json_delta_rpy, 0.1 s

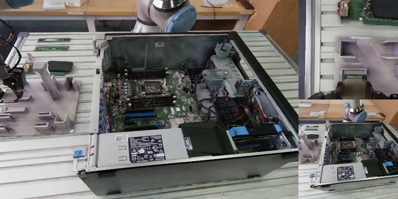R 350 -452 59, -1 0 -100, 1 100 0, 45. Camera 741 -125 493, -62 13 -78, 12 99 7

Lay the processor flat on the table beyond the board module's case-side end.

{"arm": {"position": {"x": -8.3, "y": -4.8, "z": 11.5}, "grip": 0.05}}
